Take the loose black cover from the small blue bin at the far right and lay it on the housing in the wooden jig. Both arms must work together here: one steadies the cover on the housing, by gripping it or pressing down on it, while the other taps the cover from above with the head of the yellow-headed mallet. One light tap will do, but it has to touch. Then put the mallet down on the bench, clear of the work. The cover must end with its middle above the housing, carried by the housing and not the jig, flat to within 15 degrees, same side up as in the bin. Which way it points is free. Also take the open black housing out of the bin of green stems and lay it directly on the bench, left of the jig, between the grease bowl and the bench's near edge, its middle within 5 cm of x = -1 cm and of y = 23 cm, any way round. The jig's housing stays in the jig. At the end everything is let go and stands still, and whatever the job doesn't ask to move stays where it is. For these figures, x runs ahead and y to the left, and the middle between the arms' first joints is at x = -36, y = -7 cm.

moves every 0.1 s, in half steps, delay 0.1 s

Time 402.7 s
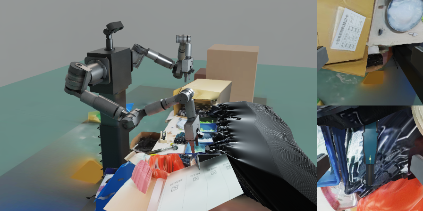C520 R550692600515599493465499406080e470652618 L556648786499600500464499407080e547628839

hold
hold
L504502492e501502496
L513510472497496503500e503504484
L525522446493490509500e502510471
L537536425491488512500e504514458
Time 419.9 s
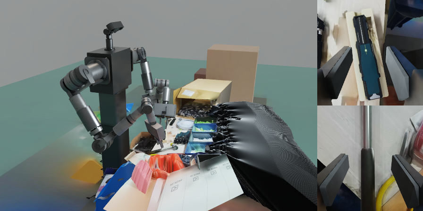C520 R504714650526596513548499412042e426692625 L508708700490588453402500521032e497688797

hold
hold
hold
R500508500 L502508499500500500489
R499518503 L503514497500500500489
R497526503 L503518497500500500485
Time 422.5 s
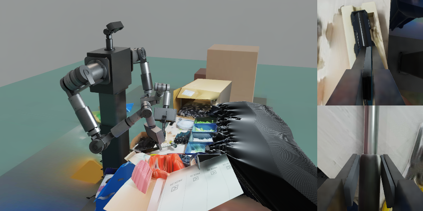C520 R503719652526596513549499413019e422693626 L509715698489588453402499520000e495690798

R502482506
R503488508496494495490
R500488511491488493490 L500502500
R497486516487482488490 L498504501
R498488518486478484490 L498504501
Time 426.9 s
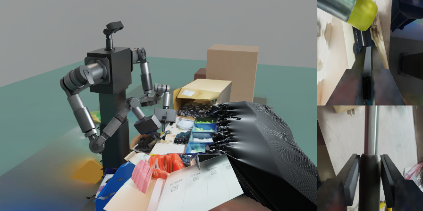C520 R502713666555583502576451456019e416695618 L509717698490587451402500520000e495691800

R498514501 L501504502
R498508501 L501504502
L499504503
R499496498 L499504503
R499492498 L501504502
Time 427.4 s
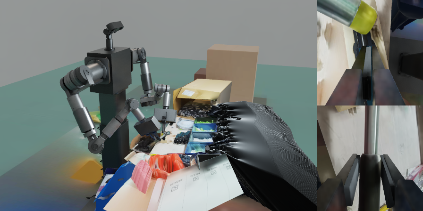C520 R501714666555583502575451455019e414695617 L509717698490587451402500520000e495691800

R500490500 L501504502
R501490502 L501504502
R500492500 L499504503
R500492500 L499504503
R501492502 L501504502
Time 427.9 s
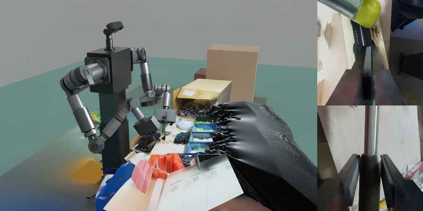C520 R500713665554584501576452456019e415695617 L509717698490587451402500520000e495691800

R503492501 L501504502
R502492499 L501504502
R500494500 L499504504
R501494502e497502510 L499504503
R501494502 L501504502
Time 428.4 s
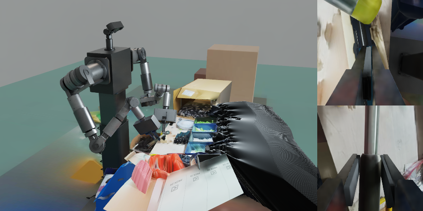C520 R501711665554584501576451457019e416695617 L509717698490587451402500520000e495691800

R501494502 L501504504
L499504503
R500496500 L499504503
R500496500 L501504502
R500496500 L501504502
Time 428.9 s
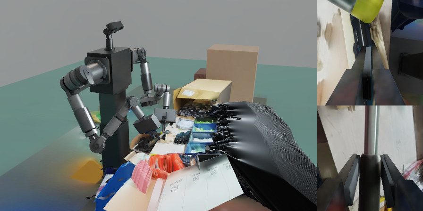C520 R501711665554584501576452456019e417695619 L509717698490587451402500520000e495691800

R501494502 L499504503
R501494502 L499504503
R502494499 L501504502
R502494499 L501504502
L501504502
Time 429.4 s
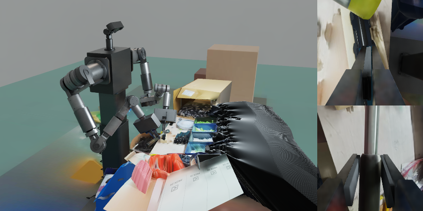C520 R501709665554584501576452456019e417695619 L509717698490587451402500520000e495691800

L501504504
L499504504
L499504503
L501504502
L501504502
L499504503
L499504503
L501504502
L501504502
L499504503
L499504503
L501504502
L501504504
R504512499 L499504503
R506522500 L499504503
R502516499 L501504504
R498516501 L501504502
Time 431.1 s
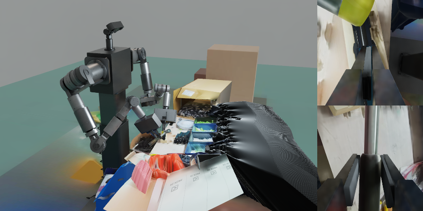C520 R502711666555584502576452456019e417695619 L509717698490587451402500520000e495691800

R500520500 L499504503
R499520498 L499504503
R497518499 L501504502
R497518499 L501504502
R499512498 L499504503
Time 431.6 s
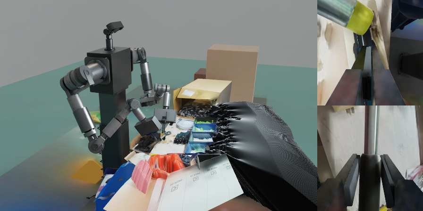C520 R503714666556583503575451455019e414695618 L509717698490587451402500520000e495691800

R497506499 L499504503
L501504504
R500492500 L501504502
R499480498 L501504502
R500474500 L499504503
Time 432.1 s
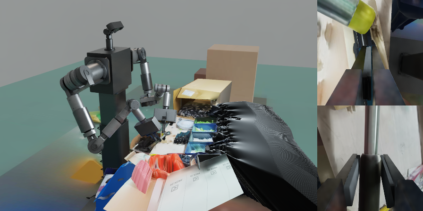C520 R502715665554584501576452456019e415695618 L509717698490587451402500520000e495691800

R503474501 L499504504
R503474501 L501504502
R503476501 L501504502
R501488502 L499504504
R501496502 L499504503
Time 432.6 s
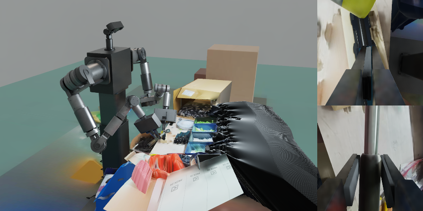C520 R502709665554584501576451456019e418694619 L509717698490587451402500520000e495690799

L501504502
L501504502
L499504503
L499504503
L501504502
L501504504
L499504503
L499504503
L501504502
L501504502
L499504504
R501502497503502501490 L501496497
R501502496503504503490 L502488493
R501504491504508505490 L502484495
R501504491506510506490 L501482497
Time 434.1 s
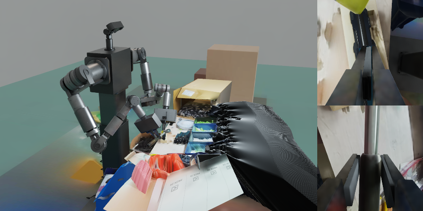C520 R502709664553585501575454453019e419694620 L510716698490588453402499520000e495690798

R500506489510514509490 L502480499
R502508489512516510490 L502480499
R503508486513518512490 L501480502500500500514
R502510482514520514490 L501478504500500500507
R504510482516522515490 L503478503500500500504
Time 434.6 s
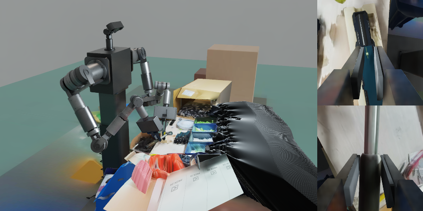C520 R502712660544590503570468437019e420694623 L510712699489588454402499521007e497689797

R504510477519526517490 L504480505500500500505
R505510479517526517490 L504480505498500501508
R504510482516524515490 L504480505498500501507
R503508486516520514490 L505482507499500498510
R503510484513518512490 L504482505499500498508
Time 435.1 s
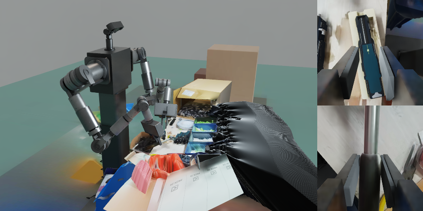C520 R503714655532594509557489419019e423693626 L510707701489588454402499521026e499687796

R502510489510514511490 L504482505500500500509
R501508491510512509490 L505480507500500500508e520490503
R504512492506508504490 L505480507500500500510e521490505
R501516491503504503490 L507480508499500498508
R499522492 L503488503
